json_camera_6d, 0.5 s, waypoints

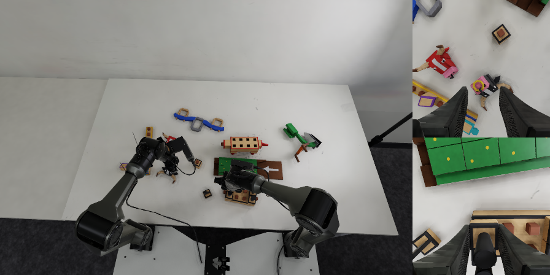R 106 206 952, 3 35 94, 98 18 -10, 31. L -134 78 907, 15 21 97, 46 85 -25, 36. Camera 996, -1 -48 -88
{"right": {"position": [0.106, 0.206, 0.952], "rotation": [0.198, -0.919, 0.341, 0.980, 0.176, -0.095], "gripper": 0.031}, "left": {"position": [-0.134, 0.078, 0.907], "rotation": [0.876, -0.481, -0.032, 0.459, 0.851, -0.254], "gripper": 0.036}}

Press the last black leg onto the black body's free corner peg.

{"right": {"position": [0.105, 0.210, 0.958], "rotation": [0.200, -0.919, 0.340, 0.979, 0.178, -0.096], "gripper": 0.000}, "left": {"position": [-0.134, 0.078, 0.907], "rotation": [0.876, -0.481, -0.032, 0.459, 0.852, -0.254], "gripper": 0.034}}
